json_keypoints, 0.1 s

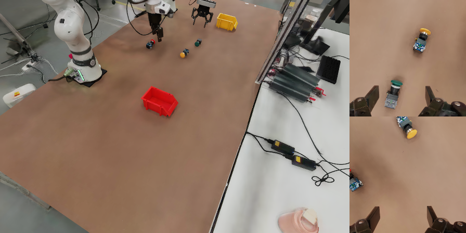R 298 -193 197, 3 12 -99, 83 -56 -5, 77. L 448 142 166, -3 -32 -95, -94 -31 13, 75. Camera 862 -1149 865, -23 56 -80, 89 45 6
{"right": {"points": [295.3, -207.6, 316.3, 258.5, -166.1, 199.4, 338.2, -220.5, 194.9]}, "left": {"points": [451.1, 179.6, 279.3, 402.8, 126.6, 171.9, 492.4, 156.6, 159.1]}}

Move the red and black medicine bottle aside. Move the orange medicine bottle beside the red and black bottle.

{"right": {"points": [275.8, -191.1, 301.2, 237.3, -151.3, 184.2, 320.5, -200.8, 180.1]}, "left": {"points": [445.5, 159.6, 258.8, 396.9, 105.9, 151.9, 488.7, 130.1, 140.8]}}
